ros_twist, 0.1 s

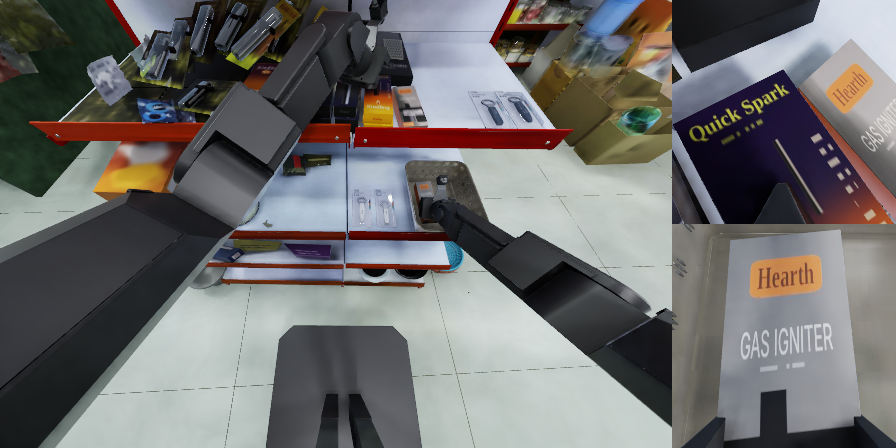R 660 -296 25, 71 -2 -71, -1 -100 2, 50. L 763 -61 379, 49 -50 -71, -61 -78 12, 0. Base. Camera 216 26 656, 50 1 -87, 1 -100 -1

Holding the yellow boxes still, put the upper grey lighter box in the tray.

right_twist: {linear: {x: -0.001, y: 0.012, z: -0.003}, angular: {x: 0.00, y: 0.00, z: 0.00}}
right_gripper: {position: 0.008}
left_twist: {linear: {x: 0.000, y: 0.000, z: 0.000}, angular: {x: 0.00, y: 0.00, z: 0.00}}
left_gripper: {position: 0.000}
cmd_vel: {linear: {x: 0.000, y: 0.000}, angular: {z: 0.00}}
